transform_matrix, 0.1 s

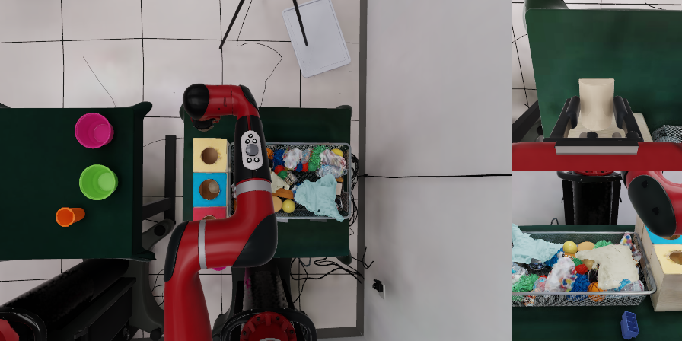R 836 225 118, -1 9 -100, 0 -100 -9, 33. Camera 628 50 1036, 1 -2 -100, -2 -100 2
matrix: 1.000 -0.004 -0.006 0.836 -0.004 -0.996 0.091 0.225 -0.006 -0.091 -0.996 0.118; gripper: 0.033

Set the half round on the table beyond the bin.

matrix: 1.000 0.000 -0.006 0.835 0.000 -0.995 0.097 0.234 -0.006 -0.097 -0.995 0.069; gripper: 0.000
